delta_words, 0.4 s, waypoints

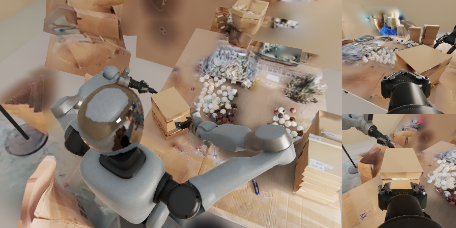R 53 1066 806, -37 61 70, 89 0 46, 71. L -92 1062 1019, 89 45 -4, -3 -3 -100, 0. Camera 1273, 0 78 62, 100 0 0

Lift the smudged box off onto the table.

R right 1 up 1 away 2 tipaway 0 close 1 L right 10 up 1 away 3 tipaway 1 cw 1 tipleft 1
